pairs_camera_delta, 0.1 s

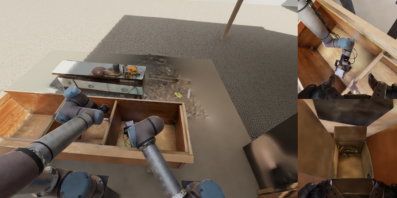R -199 259 1344, -29 -65 70, -96 20 -22, 77. L -313 137 912, 32 56 76, -73 66 -18, 78. Camera 1329, 3 -66 -75

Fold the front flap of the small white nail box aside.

R: position x=+2 y=+2 z=-6 rotation rx=+3.1 ry=-1.7 rz=-0.4 grip=-1 | L: grip=-1
